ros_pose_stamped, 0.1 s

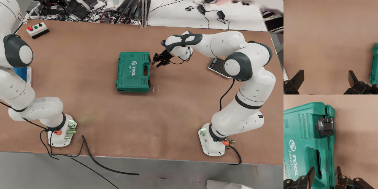R 473 -107 121, -11 57 -81, 0 -82 -57, 46. L 587 514 453, -1 -2 -100, 5 -100 2, 88. Camera -257 -22 1172, 41 0 -91, 5 -100 2
right_pose: {position: {x: 0.4727, y: -0.1074, z: 0.1211}, orientation: {x: -0.952, y: -0.018, z: 0.053, w: 0.300}}
right_gripper: {position: 0.0456}
left_pose: {position: {x: 0.5872, y: 0.5139, z: 0.4535}, orientation: {x: 1.000, y: 0.022, z: -0.003, w: 0.009}}
left_gripper: {position: 0.0876}

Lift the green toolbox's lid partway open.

right_pose: {position: {x: 0.4747, y: -0.0837, z: 0.0948}, orientation: {x: -0.952, y: -0.027, z: 0.056, w: 0.299}}
